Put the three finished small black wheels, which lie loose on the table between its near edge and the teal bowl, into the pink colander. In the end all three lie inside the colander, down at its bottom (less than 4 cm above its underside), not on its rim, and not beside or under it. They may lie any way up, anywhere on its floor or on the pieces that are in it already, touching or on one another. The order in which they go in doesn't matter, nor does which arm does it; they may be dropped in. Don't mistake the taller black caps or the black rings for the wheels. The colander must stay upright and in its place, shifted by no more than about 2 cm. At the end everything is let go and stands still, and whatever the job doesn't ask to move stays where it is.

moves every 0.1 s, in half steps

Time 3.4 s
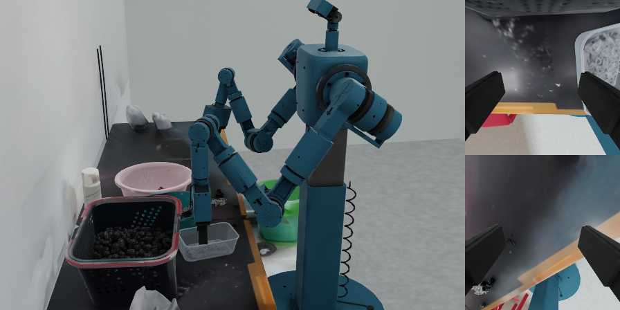C520 R480681799473596496558519579073e529672777 L483680589501600499489501599073e530660590

R500498500500500500467
R500496496498500500467
R500496496498500500480
R501498494500500498494e499504512
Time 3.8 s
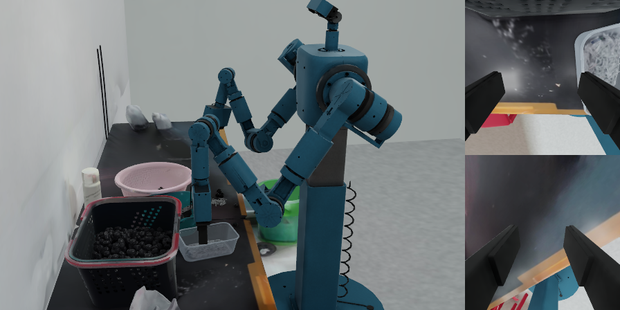C520 R480680799473596496558519579043e529672778 L483679589501600499489501599073e530660590

R503500494e501504512
hold
R500500496
hold
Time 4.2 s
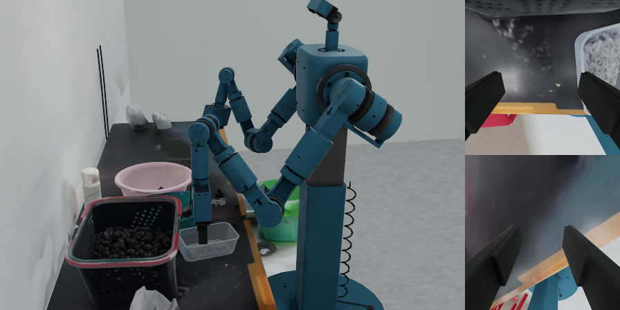C520 R480680799473596497558519579041e528672779 L483679589501600499489501599073e530660590

hold
R496496496e500500500
R481488484499498506500e496496500
R465478468501494510500e492494501
R452468451501490512500e486490501
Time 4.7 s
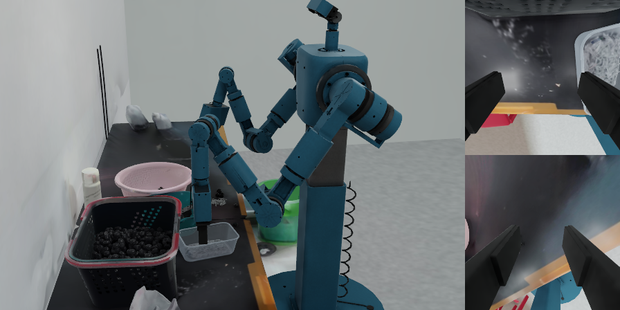C520 R475677794469595495555522581041e527671779 L483679589501600499489501599073e530660590

R440460432500486516500e482486500
R438454410500482518500e478484502
R442450390498480516500e474480501
R450450371497478514500e472474499
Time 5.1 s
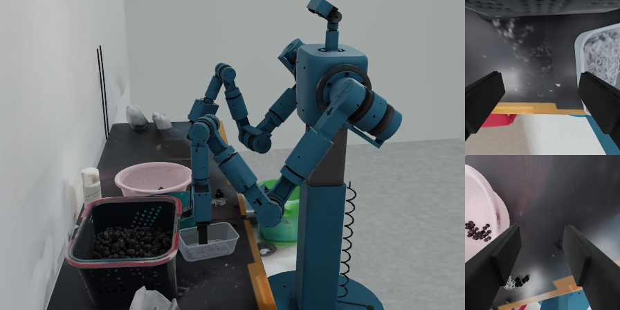C520 R462667771458590488540529587041e523667779 L483679589501600499489501599073e530660590

R467456358497478512500e472474497
R486466348497478510500e472474497
R507482340496476504500e472472497
R529500342498478496500e472470495
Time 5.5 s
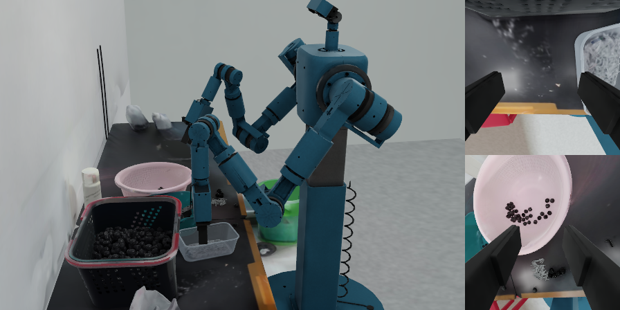C520 R461661736457588477523535591041e517661778 L483679589501600499489501599073e530660590

R550518352501480490500e473468493
R567536366501482486500e474470496
R579552387506488482500e476470494
R587566410510494479500e479470492
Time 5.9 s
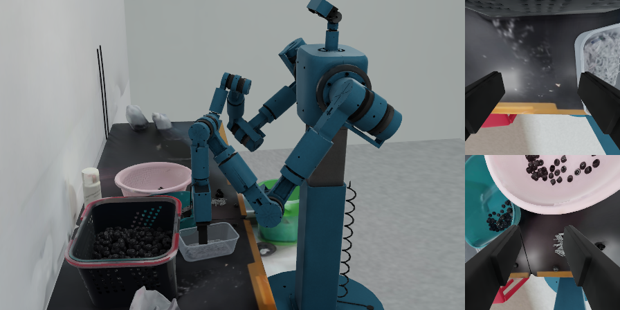C520 R477670708471592475517531594041e511655776 L483679589501600499489501599073e530660590

R591576432512498475500e479470492
R591580456514502475500e483474492
R583578478518506478500e485476492
R575576493518508478500e487478493
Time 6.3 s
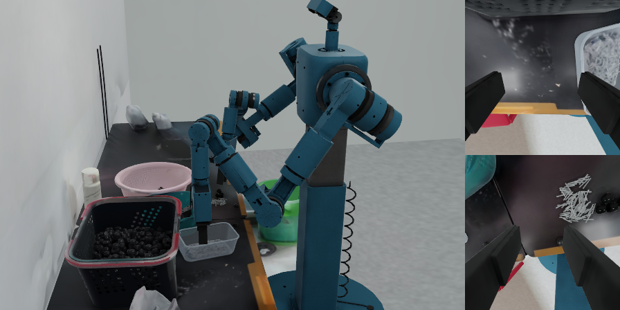C520 R497687699489598486524516596041e508649775 L483679589501600499489501599073e530660590

R566568504518512482500e488482495
R555558511517512486500e491484493
R541546514515510487500e492488495
R531534515511508491500e494492497
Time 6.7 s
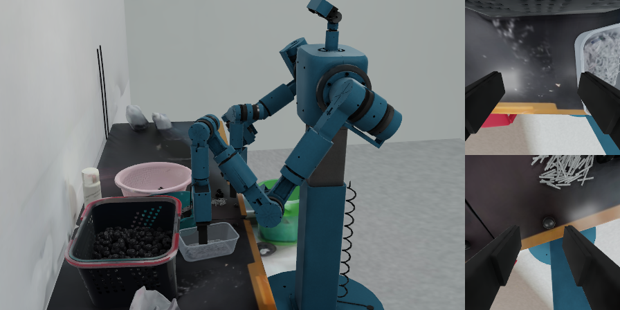C520 R508698701500600498533502594041e506646773 L483679589501600499489501599073e530660590

R515520509506506497500e496496500
R504508504e500498500
hold
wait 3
R498520502e497500508
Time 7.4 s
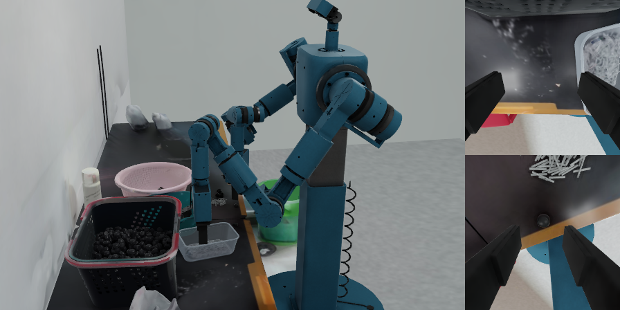C520 R509701701501600499535500594041e505645774 L483679589501600499489501599073e530660590

R494558503e494500518
R491564509502500502500e494502520
R493532509e497500510
R498506504
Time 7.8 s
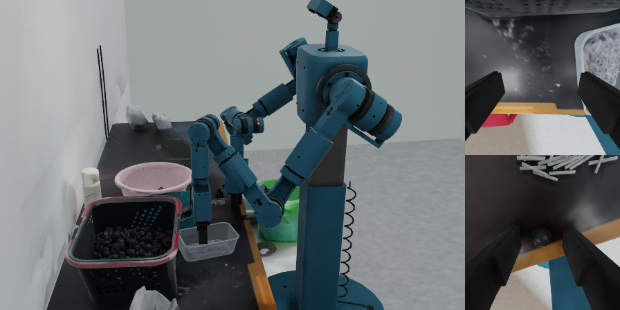C520 R509710702500600500535500594041e504645776 L483679589501600499489501599073e530660590

R500500500
hold
hold
R500500500500500500460
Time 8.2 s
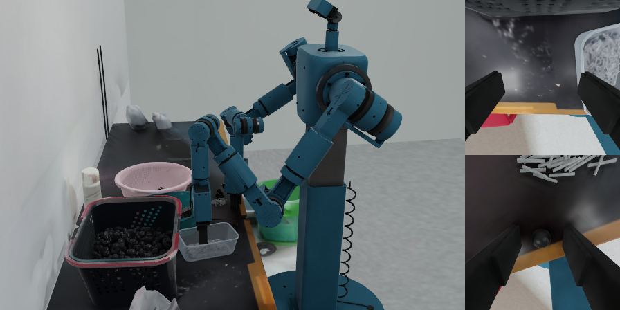C520 R508710702500600500535500594041e504645776 L483679589501600499489501599073e530660590

R500500500500500500460
R500500500500500500473
R500500500500500500485
R500500500500500500485
R500500500500500500485
R500488500
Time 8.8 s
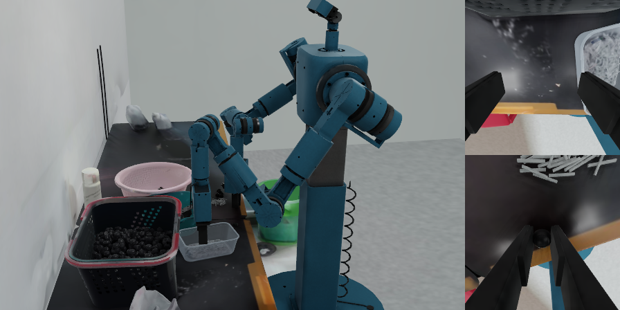C520 R508710703500600500535500594016e504645776 L483679589501600499489501599073e530660590

R500476500
R500472500
R500474500e507506495
R500486498e509510495
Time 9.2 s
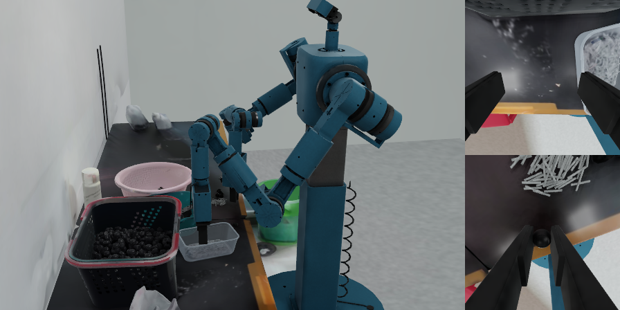C520 R507704704499600501536499593016e503644776 L483679589501600499489501599073e530660590

R504498496
hold
hold
R470484497496512502490e491492507
R399442488483542504490e471470525
